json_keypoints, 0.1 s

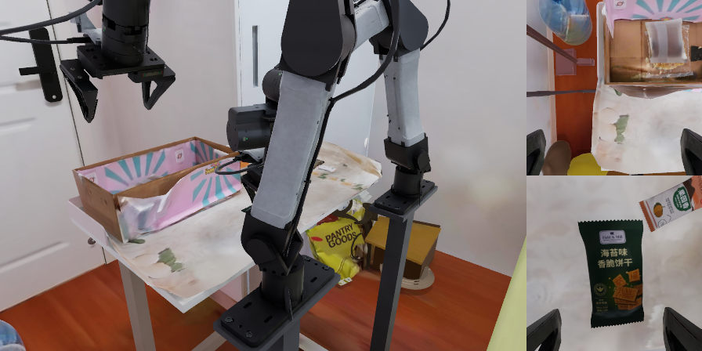R 166 67 51, 24 -8 -97, -5 -100 6, 74. L 274 306 271, 43 0 -90, 0 -100 0, 98. Camera -276 573 401, 62 -68 -40, -74 -67 -1
{"right": {"points": [137.0, 76.3, 166.7, 168.7, 114.0, 47.7, 163.7, 20.4, 53.7]}, "left": {"points": [221.7, 306.0, 379.1, 273.8, 246.7, 271.2, 273.8, 364.5, 270.9]}}

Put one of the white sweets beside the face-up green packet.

{"right": {"points": [147.5, 69.5, 199.5, 189.0, 99.0, 82.2, 162.0, 15.1, 84.7]}, "left": {"points": [221.5, 305.9, 379.1, 273.6, 246.6, 271.1, 273.6, 364.8, 270.9]}}
